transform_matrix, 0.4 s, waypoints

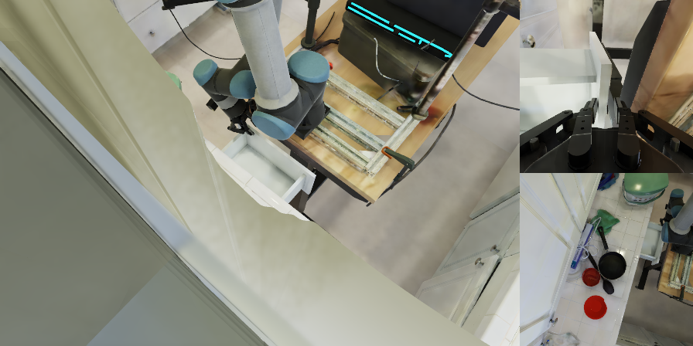R 112 -113 -53, -22 41 -88, -97 -9 20, 26. Camera 603 352 1027, -32 -28 -91, -66 75 0
matrix: -0.001 -0.974 -0.224 0.112 -0.906 -0.094 0.412 -0.113 -0.423 0.204 -0.883 -0.053; gripper: 0.026

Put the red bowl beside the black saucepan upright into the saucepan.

matrix: -0.105 -0.984 -0.146 0.139 -0.919 0.040 0.391 -0.104 -0.379 0.176 -0.908 -0.003
